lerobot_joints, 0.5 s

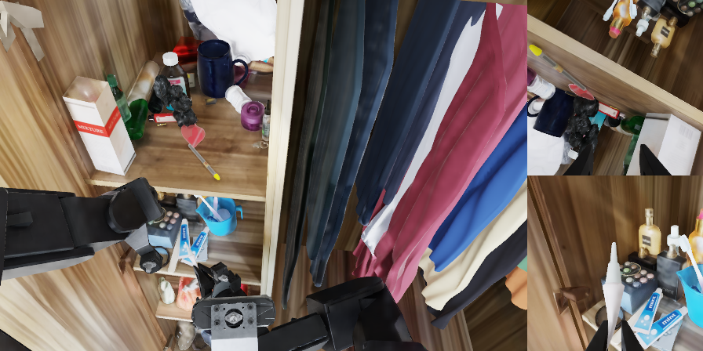R joints -40 14 101 -122 -34 -75 11, 330 86 220, 82 57 -11, 55 -82 -12, 8. L joints -6 -170 13 140 25 -2 -18, 344 156 468, 78 -12 -61, -17 90 -40, 29. Camera -70 -10 983, 66 -6 -75, -6 -100 3
{"right_j1.pos": -40.3, "right_j2.pos": 13.5, "right_j3.pos": 100.8, "right_j4.pos": -121.6, "right_j5.pos": -34.2, "right_j6.pos": -75.3, "right_j7.pos": 11.0, "right_grip.pos": 8, "left_j1.pos": -5.6, "left_j2.pos": -170.1, "left_j3.pos": 13.0, "left_j4.pos": 139.7, "left_j5.pos": 24.7, "left_j6.pos": -1.7, "left_j7.pos": -18.5, "left_grip.pos": 29}

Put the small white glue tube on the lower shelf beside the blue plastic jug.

{"right_j1.pos": -35.9, "right_j2.pos": 11.7, "right_j3.pos": 95.0, "right_j4.pos": -114.9, "right_j5.pos": -33.7, "right_j6.pos": -79.2, "right_j7.pos": 19.0, "right_grip.pos": 0, "left_j1.pos": -5.6, "left_j2.pos": -170.1, "left_j3.pos": 13.0, "left_j4.pos": 139.7, "left_j5.pos": 24.7, "left_j6.pos": -1.7, "left_j7.pos": -18.5, "left_grip.pos": 30}
